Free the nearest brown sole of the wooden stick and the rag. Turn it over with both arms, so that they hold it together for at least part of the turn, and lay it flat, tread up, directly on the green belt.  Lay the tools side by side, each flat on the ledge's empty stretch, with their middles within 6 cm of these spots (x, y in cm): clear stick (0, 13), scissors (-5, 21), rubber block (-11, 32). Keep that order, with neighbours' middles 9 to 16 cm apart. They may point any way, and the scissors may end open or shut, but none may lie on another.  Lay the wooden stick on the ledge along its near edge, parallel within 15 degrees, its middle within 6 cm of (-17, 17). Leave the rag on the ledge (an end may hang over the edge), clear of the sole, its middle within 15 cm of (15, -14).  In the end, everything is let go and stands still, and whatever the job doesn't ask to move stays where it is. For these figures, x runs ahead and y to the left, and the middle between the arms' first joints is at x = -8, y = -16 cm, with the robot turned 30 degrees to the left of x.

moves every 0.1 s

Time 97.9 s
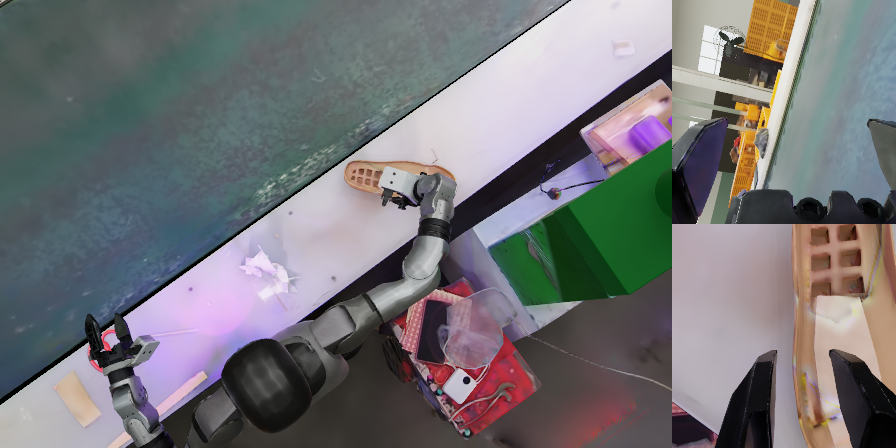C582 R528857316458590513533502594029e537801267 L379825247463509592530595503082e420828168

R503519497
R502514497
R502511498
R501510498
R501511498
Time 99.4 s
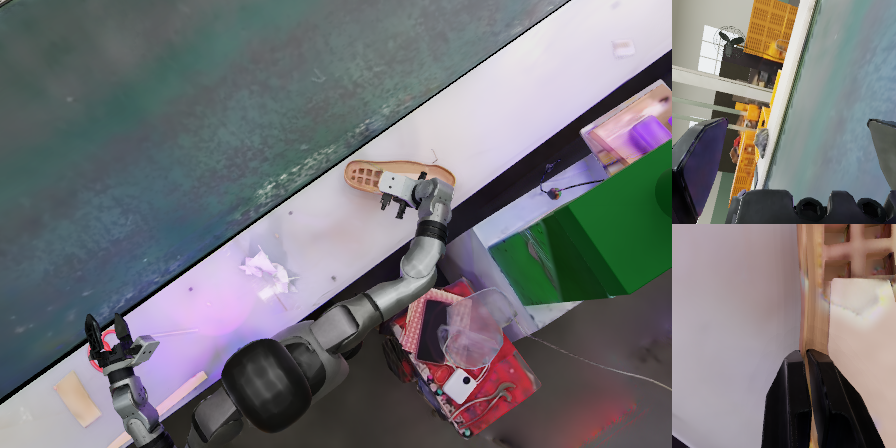C582 R529865316460591512533502594003e537806267 L379825247463509592530595503082e420828168

hold
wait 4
R500489500 L503498503501502504500
R499477500 L506496505502505508500
R487468501499499504498 L509494508503507511500
R470463506501498510498 L510495509503508512500
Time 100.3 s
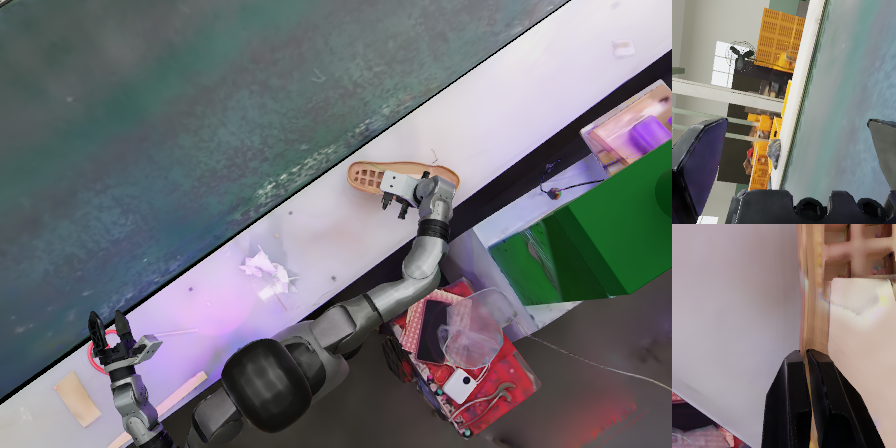C582 R529859314462592509533504594003e537801267 L381823249467503595521598504082e419829168

R465466506501498512498 L510495509503508512500
R462473505499498512498 L510496508502509512500
R456478505498498513498 L510495508502509512500
R454480505498498514498 L510495508503509512500
R456482500496497513498 L510495508503508512500
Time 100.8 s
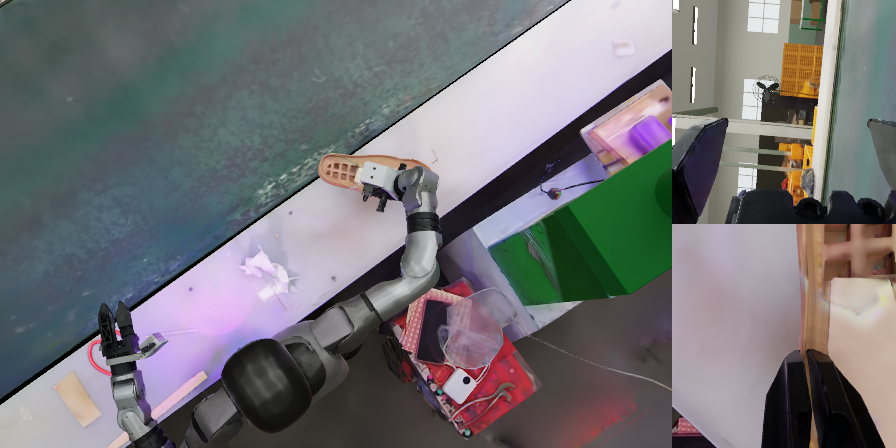C582 R513849316449586504528512595003e536797268 L385820253480493598502600508082e416829171

R456482499496497513498 L510495507503508512500
R458482498495496512498 L510495507503508511500
R459481494495495511498 L510495507503509511500
R459481491494494511498 L510495507503509512500
R461481487493494511498 L509496507503508512500
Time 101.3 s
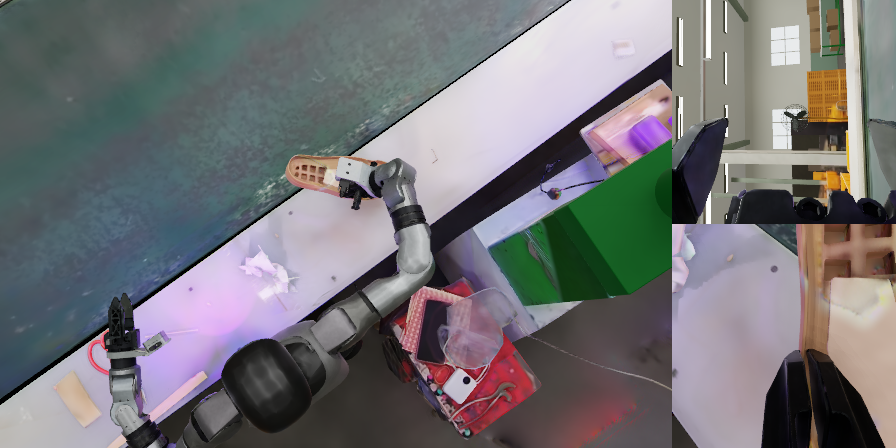C582 R496843313437577494519524595003e534797271 L390817257496485599486598514082e413828174

R460478486494493512498 L509496506503508512500
R461478483493493512498 L509495506503508511500
R460477482493492512498 L509495506502509511500
R461476480492491512498 L509495506503509511500
R463477479492491511498 L509495506503508512500
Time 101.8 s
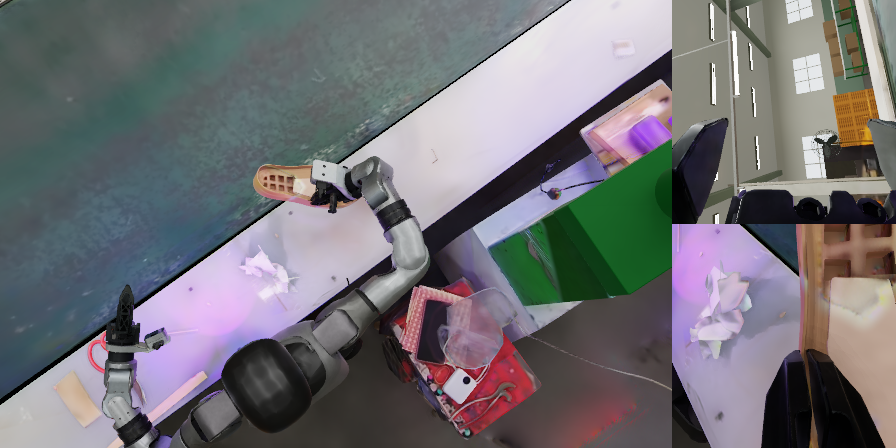C582 R480835306429567479506535593003e531798274 L394814260512480597471593522082e409827178

R464477478492491511498 L509495505503508511500
R465476477492490511498 L509495505503508511500
R465475476492490511498 L508495505503508511500
R466475476492490511498 L508494505503508512500
R466475475491490511498 L508494504503508512500
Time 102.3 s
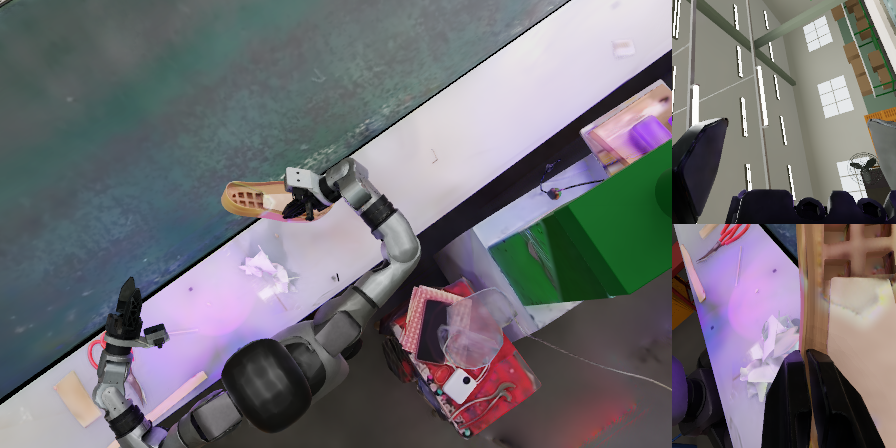C582 R466827297425554462489546588003e527801278 L399811263528478594458585532082e406826182

R467475474491489511498 L509494504503508511500
R468475474492489510498 L508494504503508511500
R469475473492489510498 L508493504503509511500
R469474472492489510498 L508494504503509511500
R469474472491489511498 L508494504503508511500
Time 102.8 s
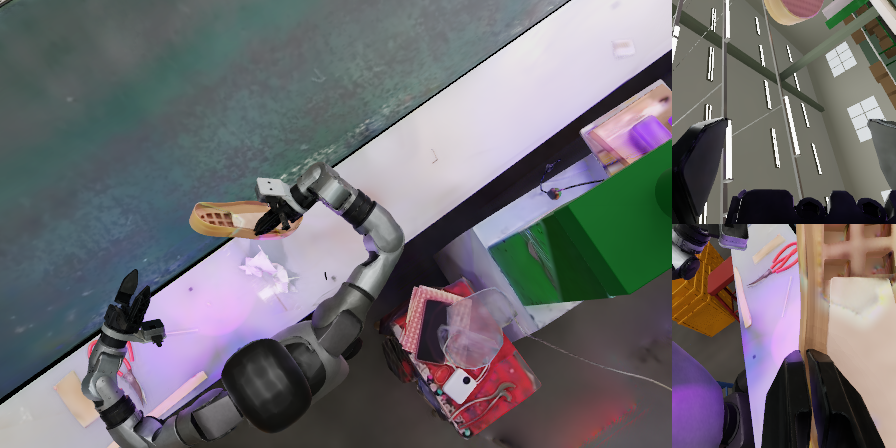C582 R452819287426540446472555579003e520804283 L403807265544479587449574544082e402823187

R470473472492489511498 L508494503503508511500
R472473474492489510498 L507493503503507511500
R476475476493490509498 L505494502502506509500
R481478481494492508498 L504495502502505507500
R485481484495493508498 L504495502502505507500
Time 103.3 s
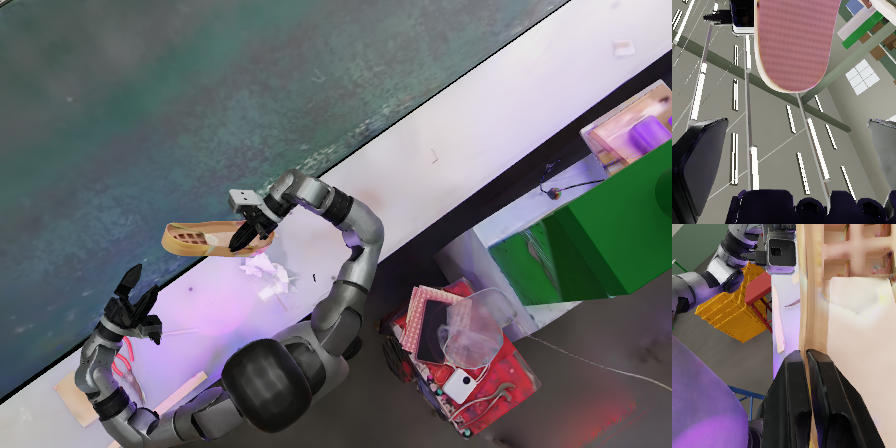C582 R442813278430528434458559569003e510807287 L407805266556483581444564552082e400821191

R487481486497494508498 L504494502503505507500
R489482487497494507498 L504494501502505507500
R491483488498495506498 L502495501502504506500
R492483489498495506498 L502495501501503505500
R493484490498495506498 L501495501502502504500
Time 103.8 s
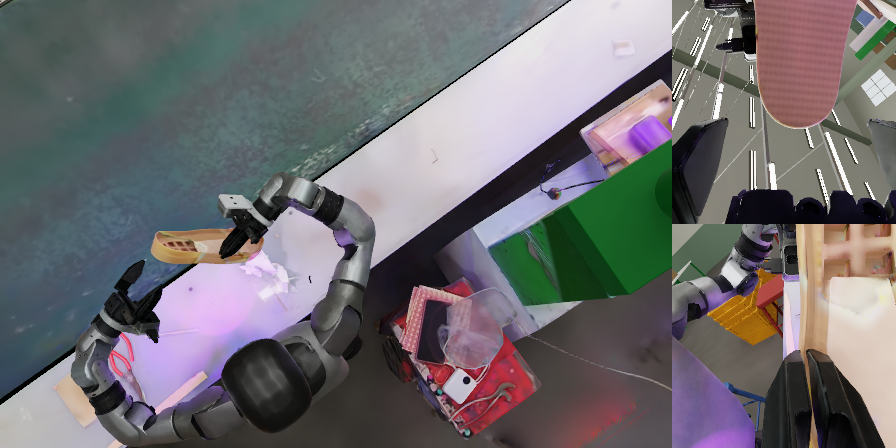C582 R438810274433524430454560565003e507808288 L409803267564487576442557558082e398818194

R495485492498496506498 L502494501502504505500
R497487494499497506498 L503493501503505506500
R498487495499497506498 L503493501502504506500
R499487495499497505498 L500496500501502504500
R499487495499497505498 L499497500
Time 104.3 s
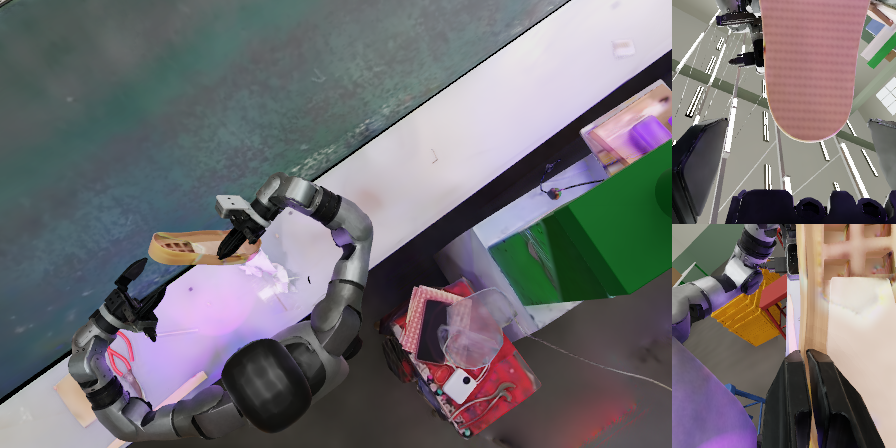C582 R437810274433523429453561564003e506808288 L411801268569490572442551563082e397817197

R499488495500497505498 L498497500
R499490496500498505498 L498496500
R499493497500499503498 L498496500
R500495498 L498496500
L498497500
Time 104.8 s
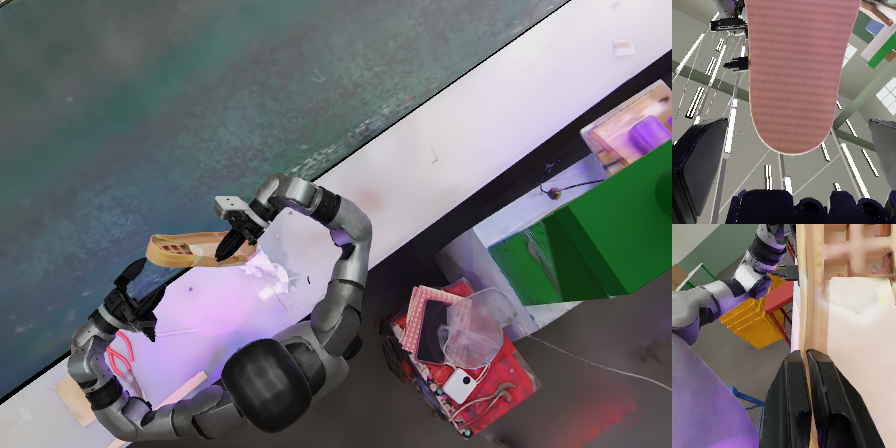C582 R437807273434520428449559563003e505808288 L411801268569490572442551563082e397816197

L499498500
hold
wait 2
L509499508
L517499514501499500500
L519499513
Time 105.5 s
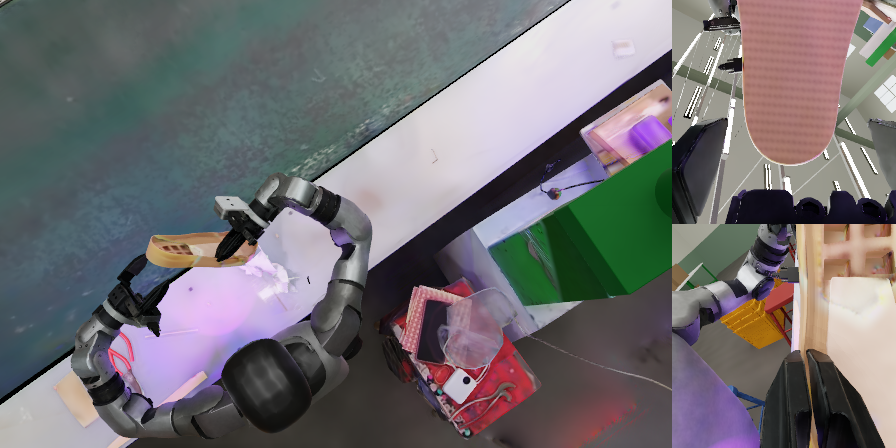C582 R437807272434520428449559563003e505808288 L414801271568490573441551563082e397817199

L516499512
L513498511
L513498511
L510499508
L509499506
